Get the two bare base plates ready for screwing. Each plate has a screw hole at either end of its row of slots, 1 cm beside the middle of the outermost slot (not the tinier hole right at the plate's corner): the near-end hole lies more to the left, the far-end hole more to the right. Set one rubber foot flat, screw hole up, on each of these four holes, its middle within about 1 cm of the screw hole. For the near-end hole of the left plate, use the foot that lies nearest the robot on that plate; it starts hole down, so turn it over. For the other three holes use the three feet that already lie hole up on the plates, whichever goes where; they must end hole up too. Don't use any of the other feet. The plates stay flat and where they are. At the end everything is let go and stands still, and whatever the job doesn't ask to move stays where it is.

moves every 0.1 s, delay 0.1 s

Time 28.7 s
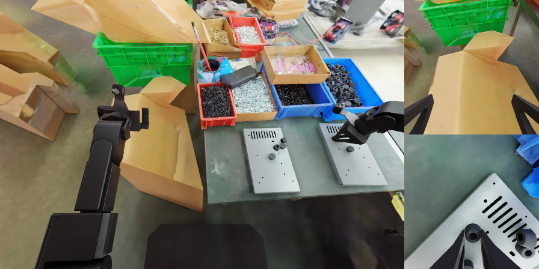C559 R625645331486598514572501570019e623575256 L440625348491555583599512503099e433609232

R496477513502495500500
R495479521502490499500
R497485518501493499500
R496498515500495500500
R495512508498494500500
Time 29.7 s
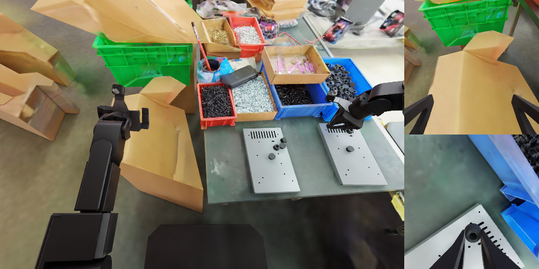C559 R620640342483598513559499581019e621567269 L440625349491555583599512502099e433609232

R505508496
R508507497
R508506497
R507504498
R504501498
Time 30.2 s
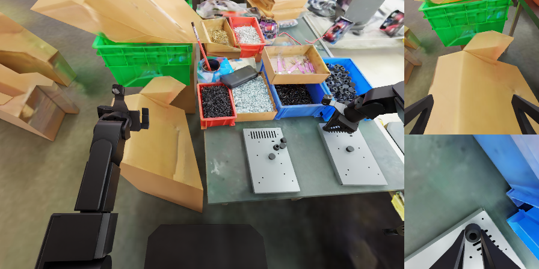C559 R620644342483598512558500581019e620565271 L440625348491555583599512502099e433609232

R503499499
hold
hold
hold
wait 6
R501499500500499500514
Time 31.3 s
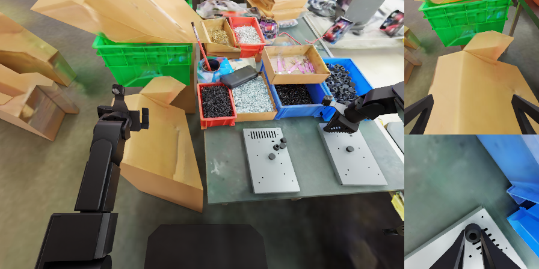C559 R620645342484598511558500581019e620565272 L440625348491555583599512502099e433609232

R501499500500499500514
R502500499499500499510
hold
hold
hold
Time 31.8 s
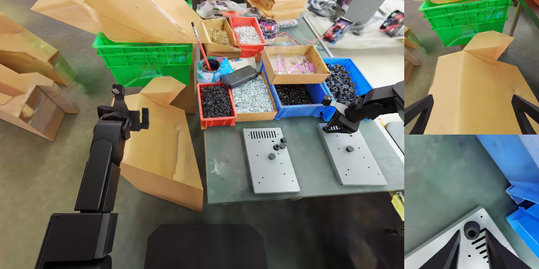C559 R621645342484598512558500581032e620565272 L440625348491555583599512502099e433609232

R500490500
R500480500
R487479499502493499506
R480483492501486496506
R471492486500485496500
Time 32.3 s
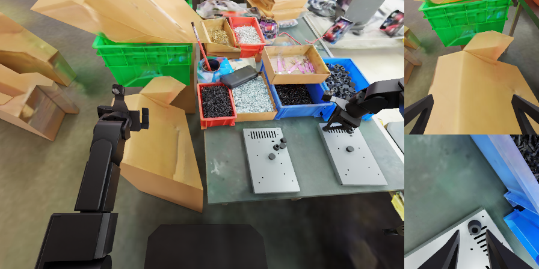C559 R617639341485598509554501584035e621566270 L440625348491555583599512502099e433609232

R466494489501487497500
R465496490502488498500e501508489
R461498490501488499500e500506492
R463500485500486495500
R463501485500488497500
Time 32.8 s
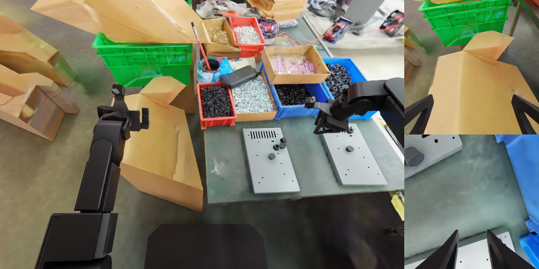C559 R603637336489599506536499593036e621571265 L440625348491555583599512503099e433609232

R470501488500491499500
R466501490500490499500
R461502488499489498500e495504502
R452503485499487499500e494504503
R465503488499489499500
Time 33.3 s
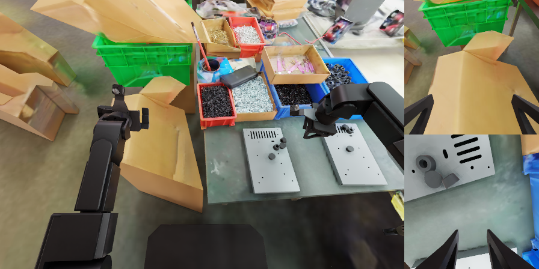C559 R590637331494600503522498598036e620574263 L440625348491555583599512502099e433609232

R466502489500490499500
R464504486499489498500
R456505484499487499500
R466504489499491501500e495498508
R474504491499492500500e498494509
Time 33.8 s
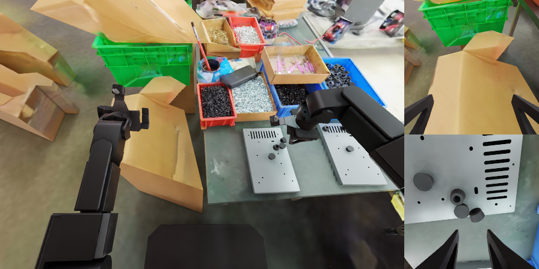C559 R576638326497600501507499600036e616576265 L440625348491555583599512503099e433609232

R484503492500491496500
R486499497501492498500
R488502497501492499500
R489504499500493499500e496495509
R488505500500496500500e497495509
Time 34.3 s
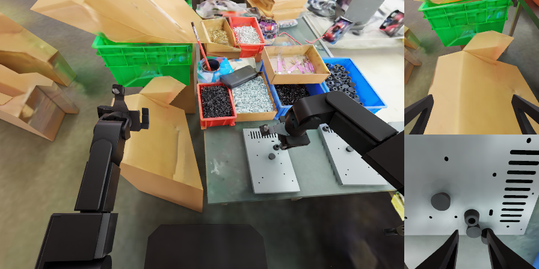C559 R571641323501600499495501600036e615575268 L440625349491555583599512502099e433609232

R493505502
R496506500
R496508499
R494509498
R493507498
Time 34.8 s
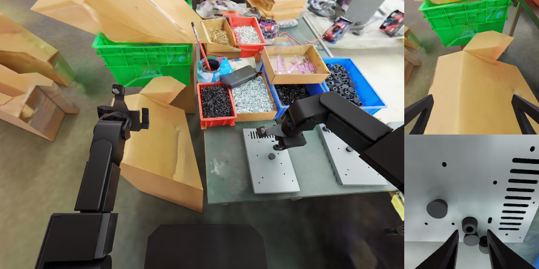C559 R570643324502600500493500600036e614574270 L440625348491555583599512502099e433609232

R493504498
R494503498
R494502497
R494502498
R495502497
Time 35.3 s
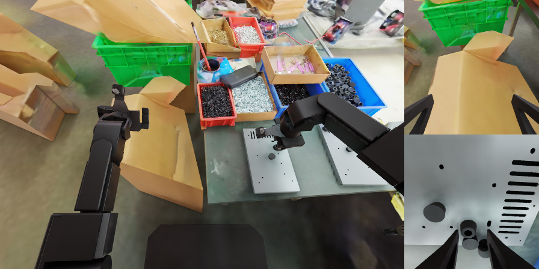C559 R569644324501600500493500600036e614575270 L440625348491555583599512502099e433609232

R497502497
R500501498
R500501498
hold
hold
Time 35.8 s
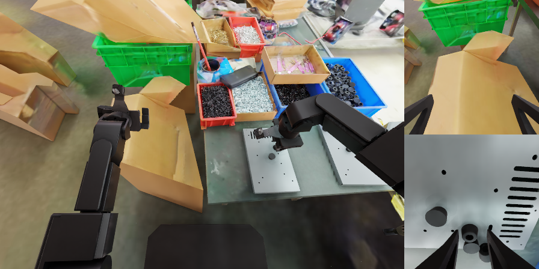C559 R568645323501600500492500600036e613575270 L440625348491555583599512502099e433609232

R500499500500500501495
R500499500500500501495
R501499500500500500492
R501499500500500500492
R500499500500500500492
R500499500500500500492
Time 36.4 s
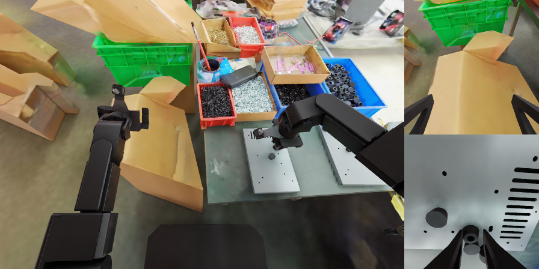C559 R568645323500600500492500600025e613575270 L440625348491555583599512502099e433609232

R500499500500500500492
R500499500500500500492
R500499500500500500492
R500499500500500500495
R500499500500500500495
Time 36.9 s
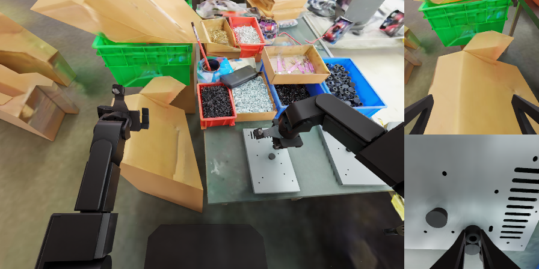C559 R568645323500600500492500600019e613575270 L440625348491555583599512502099e433609232

R498489500500500500506
R496480500
R498479504502508500500
R501482507502516500500
R509486511502519500500e510489500
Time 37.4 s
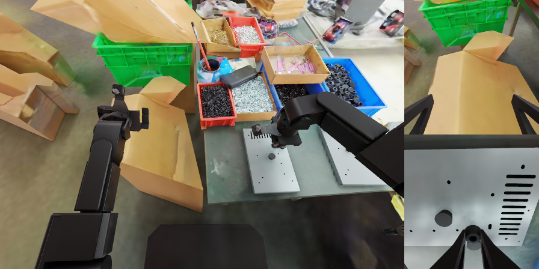C559 R565641323500600499500501600019e613575270 L440625348491555583599512502099e433609232

R514490513501520499500e511486501
R520493514500519497500
R516491521502520498500
R515494522501521499500
R513495522501521500500e502489508
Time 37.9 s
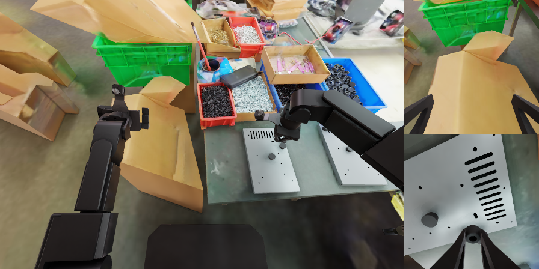C559 R569639328501600499534500594019e615573270 L440625348491555583599512502099e433609232

R509498521501521501500e500489510
R510497519501518499500
R509498512500511499500
R504500508500510500500
R500501509501513501500e499495505
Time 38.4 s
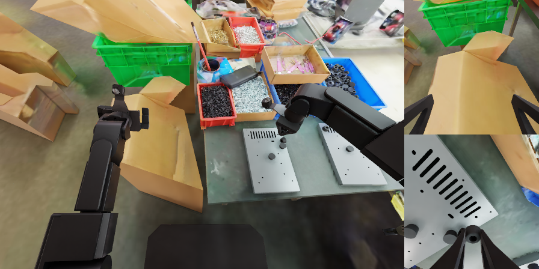C559 R574640335502600499561500579019e615572272 L440625348491555583599512502099e433609232

R498500507501511501500e500493506
R503501502500506498500
R504499504501503500500
R503501504
R505503503
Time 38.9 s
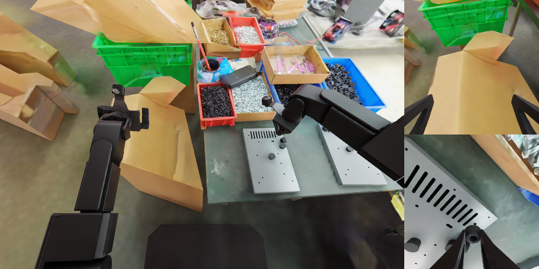C559 R572642336500600499571500571019e614572273 L440625348491555583599512502099e433609232

R504505502e501490507
R502506502e501490508
R506501503
R508498505
R507497504
